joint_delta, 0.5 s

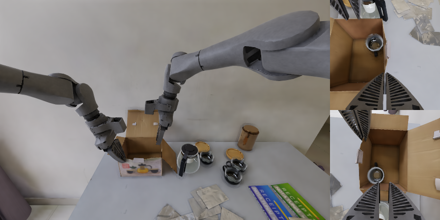R joints 41 -6 -123 -68 65 -38 55, 411 58 162, -1 21 -98, 100 7 0, 23. L joints -57 60 147 -106 -46 18 -51, 327 218 119, -1 -34 -94, -100 1 0, 3. Base. Camera -117 25 600, 89 0 -45, 0 -100 0

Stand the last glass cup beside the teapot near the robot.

R492507499508496506500501 L500500500500500500500497
